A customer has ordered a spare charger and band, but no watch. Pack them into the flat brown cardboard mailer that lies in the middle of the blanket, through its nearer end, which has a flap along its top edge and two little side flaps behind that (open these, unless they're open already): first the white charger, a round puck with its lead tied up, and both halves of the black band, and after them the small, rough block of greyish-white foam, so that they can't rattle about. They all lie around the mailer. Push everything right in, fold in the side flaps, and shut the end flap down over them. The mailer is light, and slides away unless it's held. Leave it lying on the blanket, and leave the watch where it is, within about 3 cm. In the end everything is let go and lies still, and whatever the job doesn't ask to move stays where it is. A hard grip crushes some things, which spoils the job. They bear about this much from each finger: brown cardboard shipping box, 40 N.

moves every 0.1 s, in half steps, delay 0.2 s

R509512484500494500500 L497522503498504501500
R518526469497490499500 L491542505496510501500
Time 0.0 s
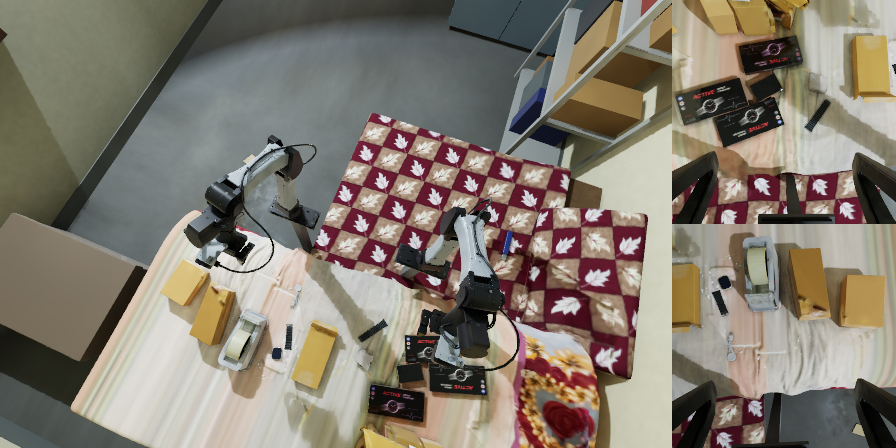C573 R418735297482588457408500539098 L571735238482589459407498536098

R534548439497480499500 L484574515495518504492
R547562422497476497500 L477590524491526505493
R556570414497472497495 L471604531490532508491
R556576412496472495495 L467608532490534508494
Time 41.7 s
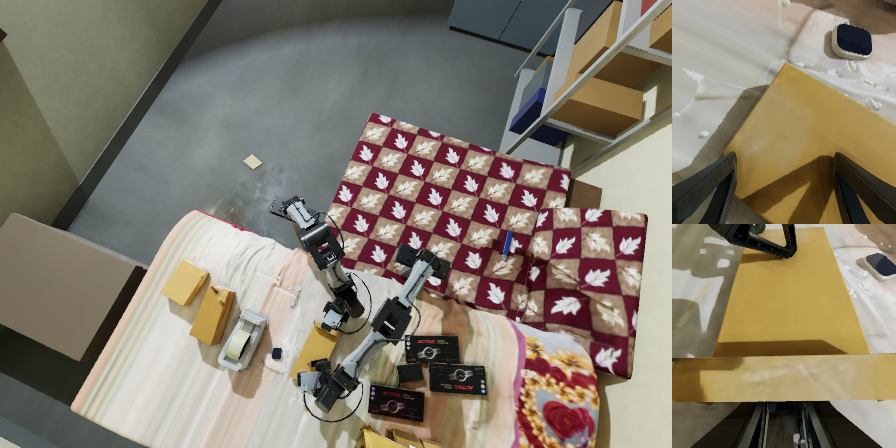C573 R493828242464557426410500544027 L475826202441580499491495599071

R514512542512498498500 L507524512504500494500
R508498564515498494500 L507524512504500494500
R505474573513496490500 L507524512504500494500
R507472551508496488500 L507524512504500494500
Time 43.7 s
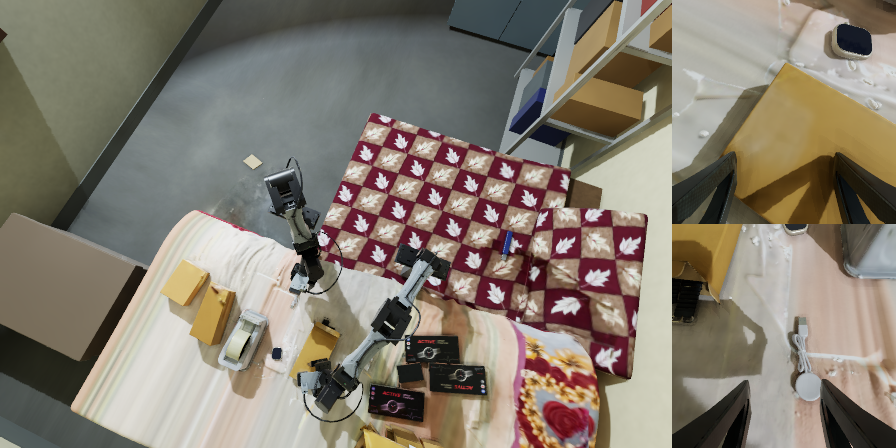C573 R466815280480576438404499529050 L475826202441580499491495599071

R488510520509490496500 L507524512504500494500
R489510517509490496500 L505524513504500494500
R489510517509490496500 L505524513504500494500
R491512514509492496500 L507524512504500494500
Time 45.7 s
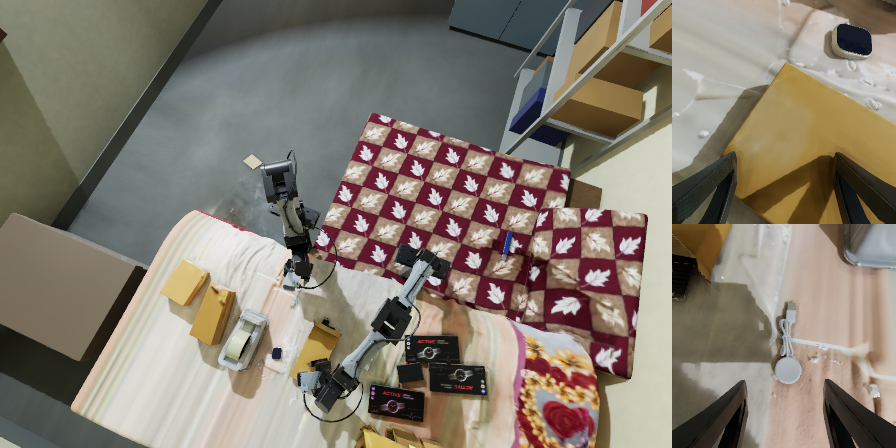C573 R462816285489580442402502521054 L475826202441580499491495599071

L507524512504500494500
L507524512504500494500
R495520493 L507524512504500494500
R492536486504498500500 L507524512504500494500
R492544484504496499500 L507524512504500494500
R497536482504494499500 L507524512504500494500
R501524480501494497500 L507524512504500494500
R505518481 L507524512504500494500
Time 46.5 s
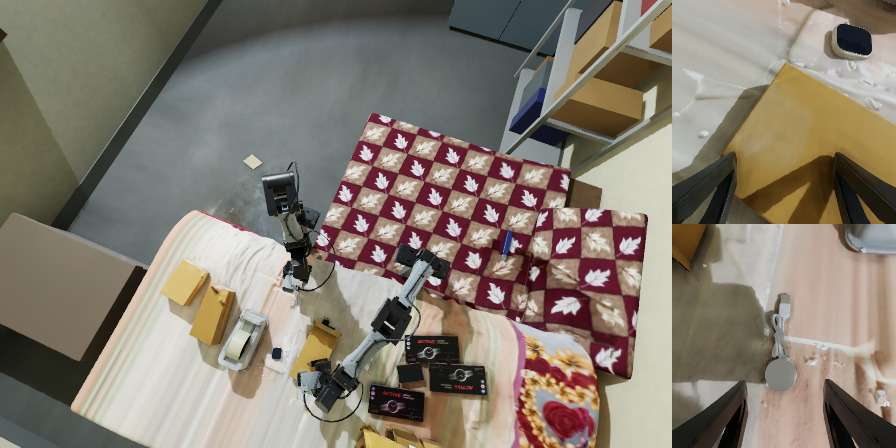C573 R460822284488582444402501522054 L475826202441580499491495599071

R508510476495496498500 L507524512504500494500
R508502476493498498500 L507524512504500494500
R507500478493498498500 L507524512504500494500
R506500476493498498500 L507524512504500494500
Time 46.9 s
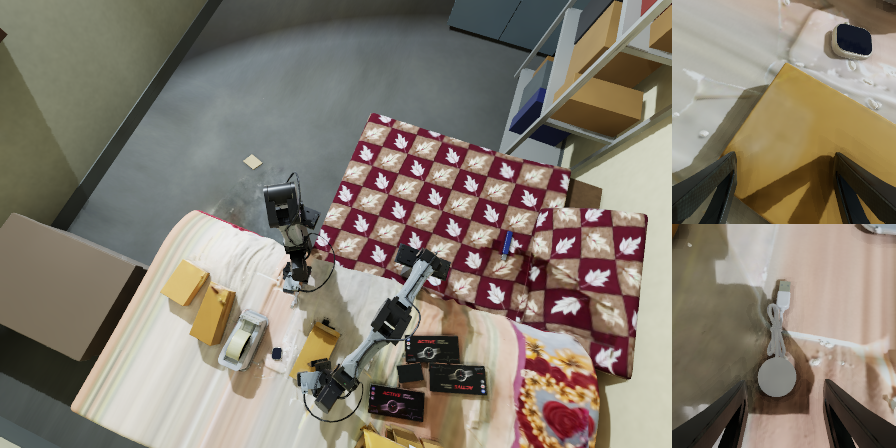C573 R460827285489584447402500520054 L475826202441580499491495599071

R505502481 L507524512504500494500
R505504485 L507524512504500494500
R506504487495498498500 L507524512504500494500
R505504490 L507524512504500494500
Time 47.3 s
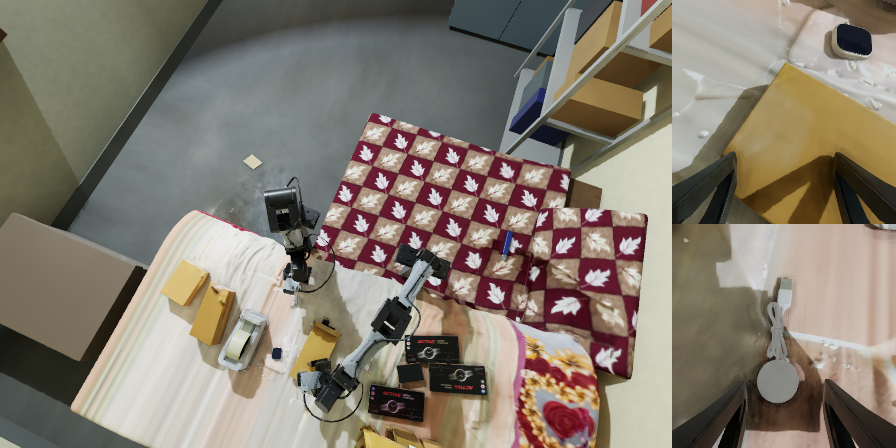C573 R460829284489583446402500520054 L475826202441580499491495599071

R504504494 L507524512504500494500
R503502497 L507524512504500494500
R503502497 L505524513504500494500
R503502497 L507524512504500494500
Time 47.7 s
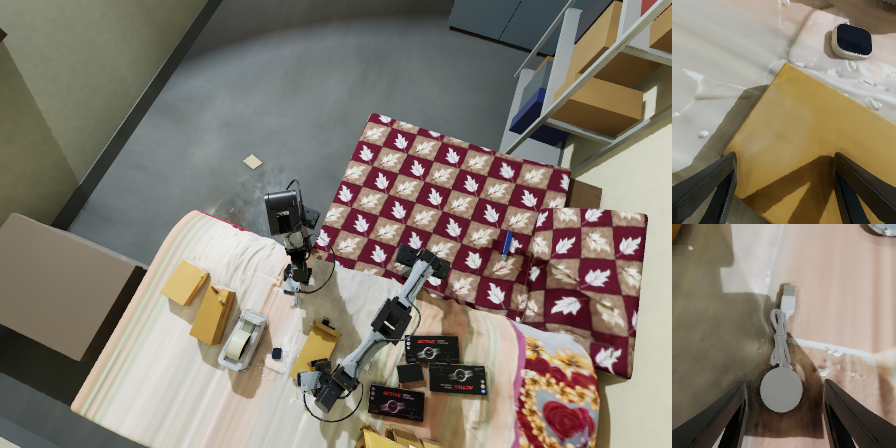C573 R460829283490582444402501520054 L475826202441580499491495599071

R503502497 L507524512504500494500
L507524512504500494500
L507524512504500494500
L507524512504500494500
L507524512504500494500
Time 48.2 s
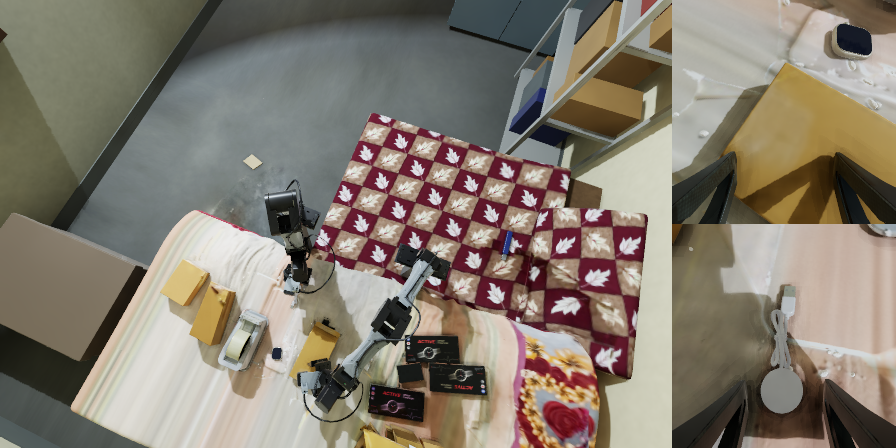C573 R460829283490582444402501519054 L475826202441580499491495599071

L507524512504500494500
L507524512504500494500
L507524512504500494500
L507524512504500494500
L507524512504500494500
R500502500500500500494 L507524512504500494500
R501502502500500500494 L507524512504500494500
R499502503500500500488 L507524512504500494500
R497502503501502502488 L507524512504500494500
R495500504501502504488 L507524512504500494500
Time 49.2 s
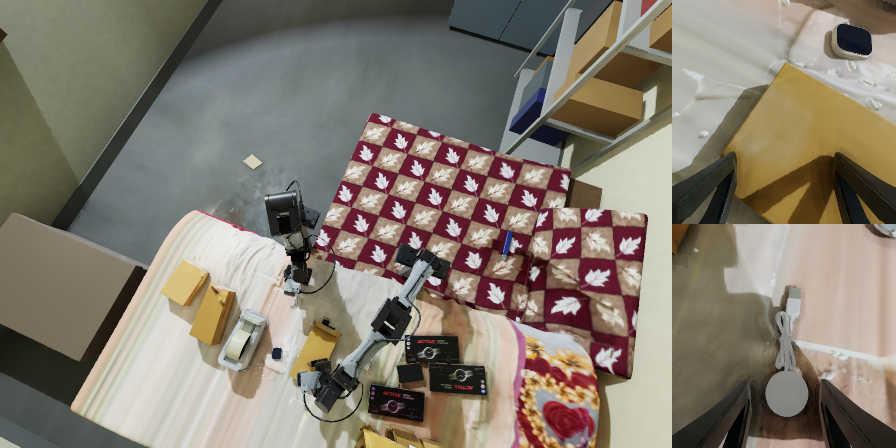C573 R461829282492582443402503518047 L475826202441580499491495599071

R491500504500504504488 L507524512504500494500
R489500504500504504488 L507524512504500494500
R490502506501504504488 L507524512504500494500
R492502507501504504488 L507524512504500494500
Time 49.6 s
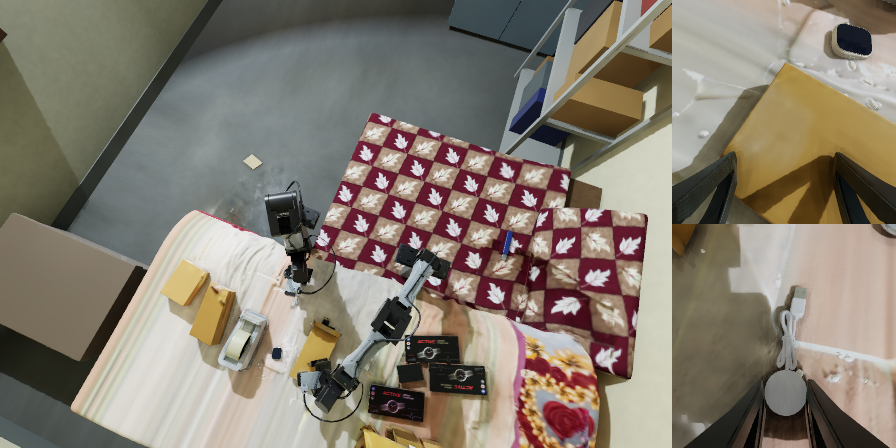C573 R462829282493582443402504518029 L475826202441580499491495599071

R491502505501504504488 L507524512504500494500
R491502505501504504494 L507524512504500494500
R491500505501504504494 L507524512504500494500
R491502505501504504494 L507524512504500494500
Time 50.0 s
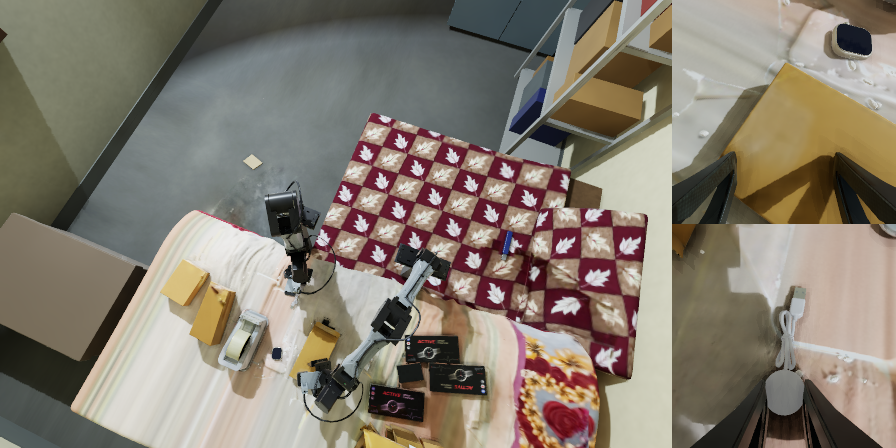C573 R462829282493582443402504518027 L475826202441580499491495599071

R491500505500504504504 L507524512504500494500
R491500505 L507524512504500494500
R492502507 L507524512504500494500
R498502507 L507524512504500494500
R502502506 L507524512504500494500
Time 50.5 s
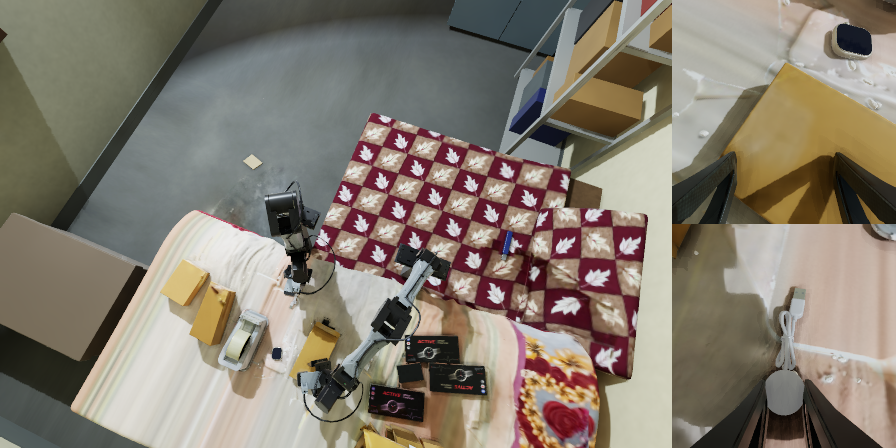C573 R461829282491582443402502519027 L475826202441580499491495599071

R504502505 L507524512504500494500
R504502505 L505524513504500494500
R504502505 L507524512504500494500
R504502505 L507524512504500494500
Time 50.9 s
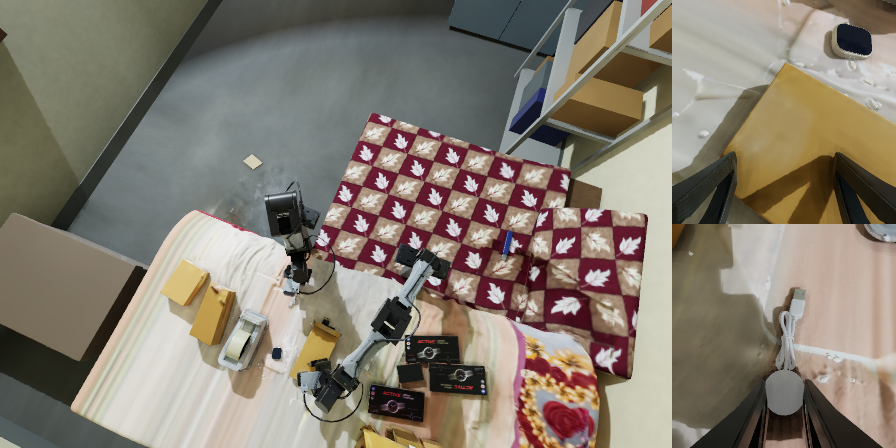C573 R460829282489582443402501520027 L475826202441580499491495599071

R503502503 L507524512504500494500
R503502503 L507524512504500494500
R503502503 L507524512504500494500
R503502503 L507524512504500494500
L507524512504500494500
L507524512504500494500
L507524512504500494500
L507524512504500494500
L507524512504500494500
R504480505 L507524512504500494500
R507458506 L507524512504500494500
R525434497 L507524512504500494500
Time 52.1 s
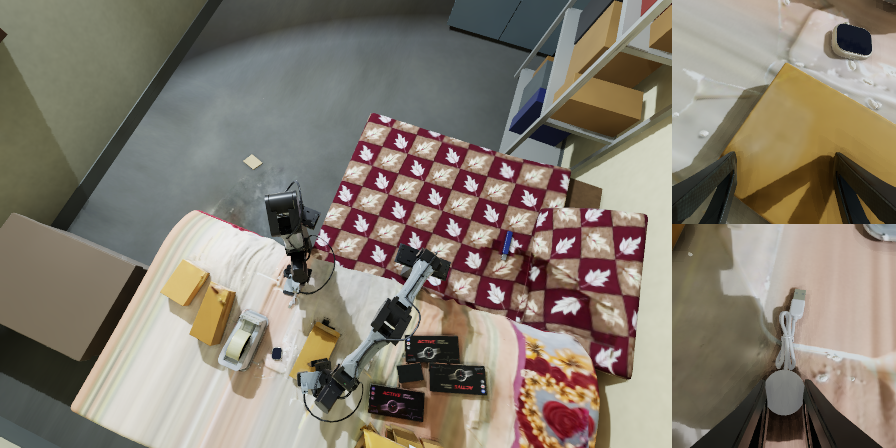C573 R460829282489582443402501520027 L475826202441580499491495599071

R544420481489500498500 L507524512504500494500
R579428454474504499500 L507524512504500494500
R603440430463510499500 L507524512504500494500
R618450417460516501500 L507524512504500494500
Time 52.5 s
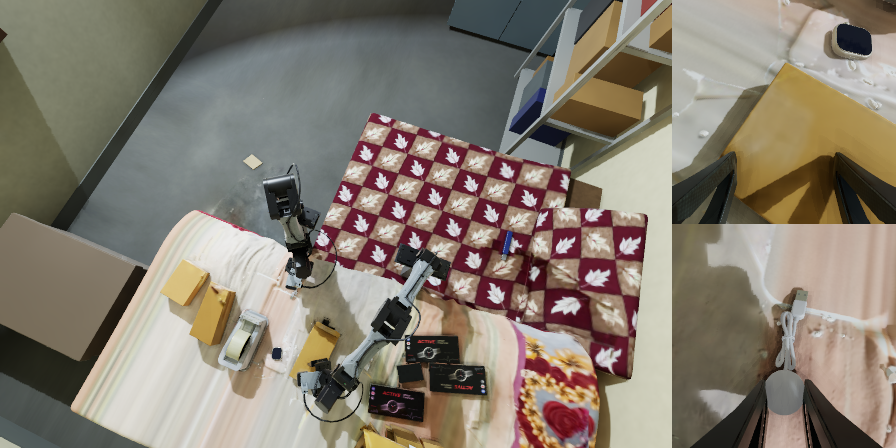C573 R463826290489587452402497517027 L475826202441580499491495599071

R617460420461524500500 L507524512504500494500
R618462424460526501500 L507524512504500494500
R621462425459528499500 L507524512504500494500
R622462427458526497500 L507524512504500494500
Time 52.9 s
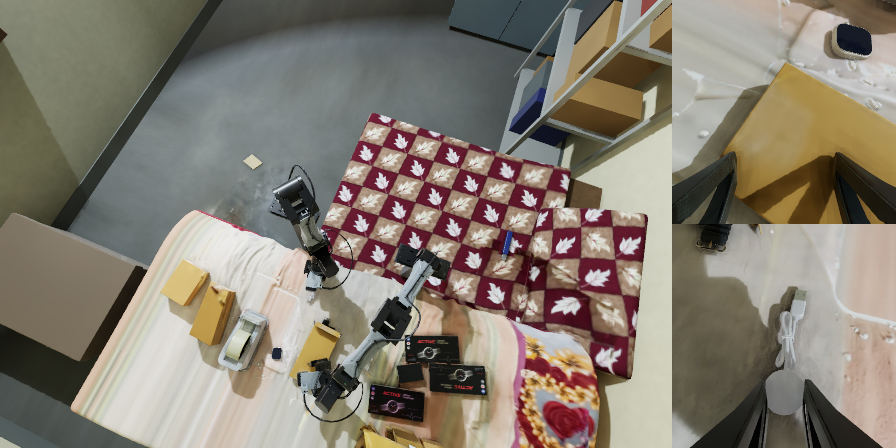C573 R482825286486582445401495516027 L475826202441580499491495599071

R622460427457526495500 L507524512504500494500
R607466422458522493500 L507524512504500494500
R594470416460520492500 L507524512504500494500
R556476414469516493500 L507524512504500494500
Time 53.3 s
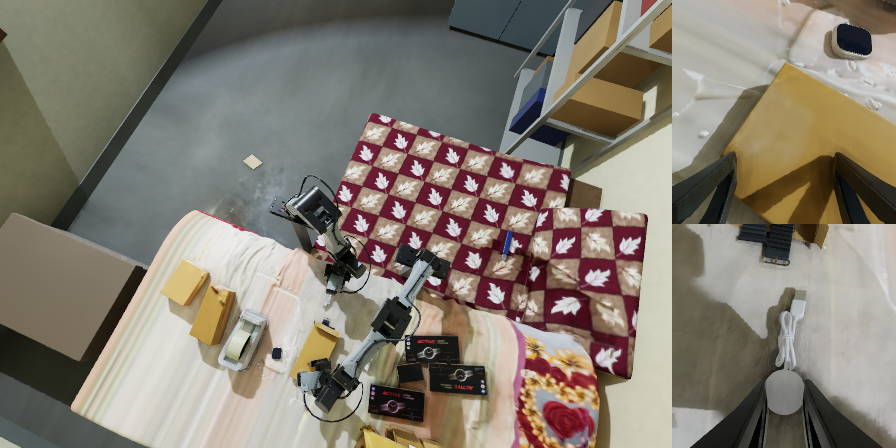C573 R499826281479576438403491523027 L475826202441580499491495599071

R534480416474512493500 L507524512504500494500
R521476427478506493500 L507524512504500494500
R515472434480506493500 L507524512504500494500
R515468445483504494500 L507524512504500494500
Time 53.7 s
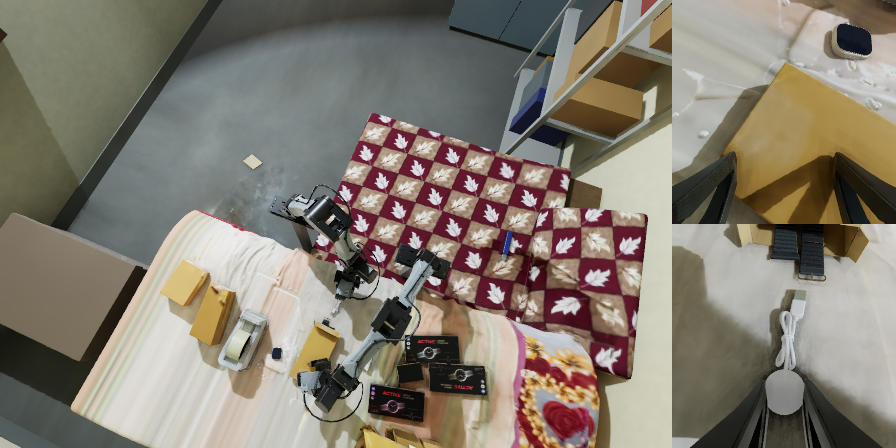C573 R506829274476571434404494528027 L475826202441580499491495599071

R522466451483504494500 L507524512504500494500
R525466454483502494500 L507524512504500494500
R523466455483502494500 L507524512504500494500
R524466456484502493500 L507524512504500494500
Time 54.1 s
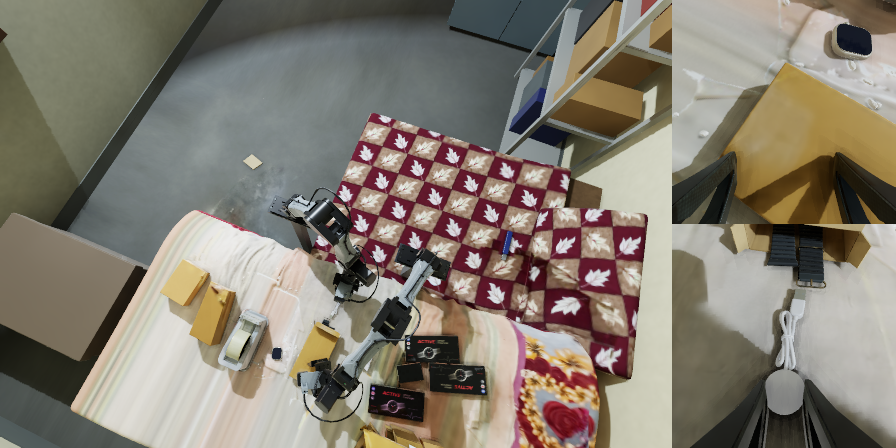C573 R505830272475571434405494529027 L475826202441580499491495599071

R522466457484504493500 L507524512504500494500
R517470466485504495500 L507524512504500494500
R508480477490502497500 L507524512504500494500
R503490490 L507524512504500494500
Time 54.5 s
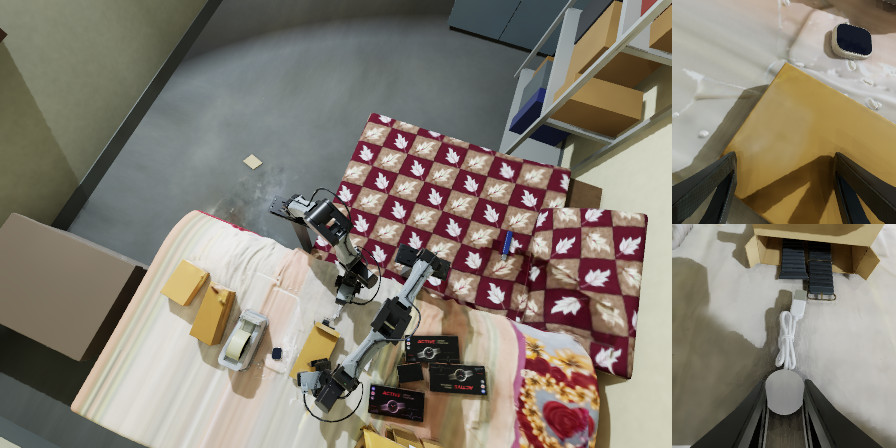C573 R507827268477569431404497529027 L475826202441580499491495599071

R500494496 L507524512504500494500
R503496497 L507524512504500494500
R503496497 L507524512504500494500
R504496499 L507524512504500494500
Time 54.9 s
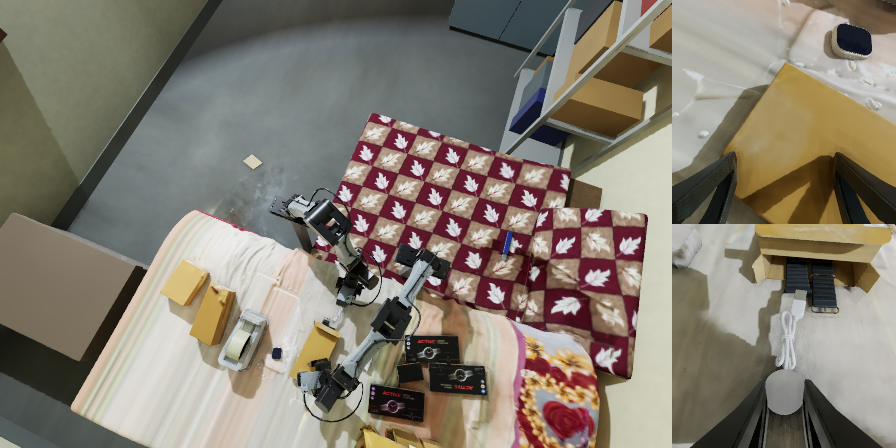C573 R508826267476567429405498530027 L475826202441580499491495599071

L507524512504500494500
L507524512504500494500
L507524512504500494500
R494504490 L507524512504500494500
R489510478504498499500 L507524512504500494500
R485516472506498500500 L507524512504500494500
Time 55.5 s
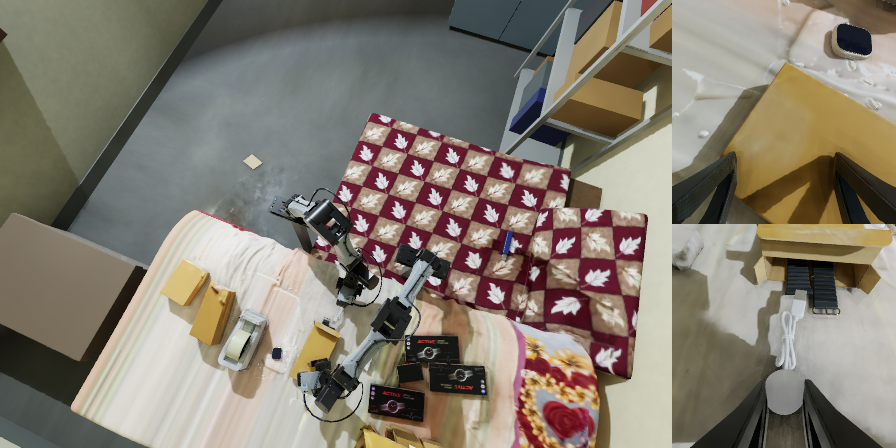C573 R508826266477566429405499530027 L475826202441580499491495599071

R485524472508494499500 L507524512504500494500
R487526471508492499500 L507524512504500494500
R486526469509492501500 L507524512504500494500
R484522465509494501500 L507524512504500494500
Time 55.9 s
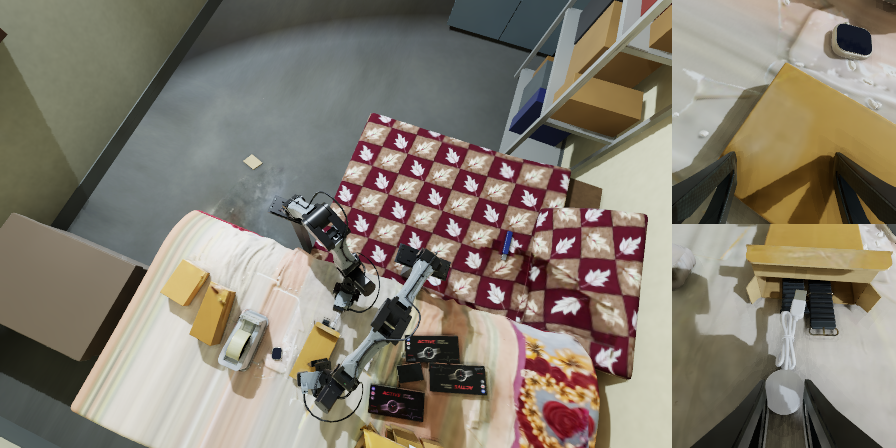C573 R505826260476566429405500532027 L475826202441580499491495599071

R485520461508494499500 L505524513504500494500
R486518458506492498500 L507524512504500494500
R486520458506492498500 L507524512504500494500
R485522463508492499500 L507524512504500494500
